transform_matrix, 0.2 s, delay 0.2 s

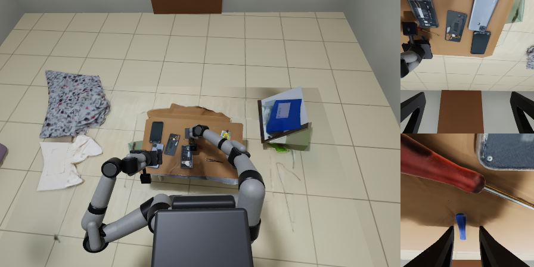R 555 59 17, 42 0 -91, 0 100 0, 26. L 281 247 327, 58 0 -81, -1 100 0, 89. Camera -118 -5 1226, 49 2 -87, -1 -100 -2
right matrix: -0.907 -0.002 0.422 0.555 -0.001 1.000 0.003 0.059 -0.422 0.002 -0.907 0.017; gripper: 0.026
left matrix: -0.812 -0.006 0.584 0.281 -0.005 1.000 0.004 0.247 -0.584 0.001 -0.812 0.327; gripper: 0.089

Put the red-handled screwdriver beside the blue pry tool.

right matrix: -0.907 -0.004 0.421 0.555 -0.002 1.000 0.006 0.059 -0.421 0.005 -0.907 0.023; gripper: 0.029
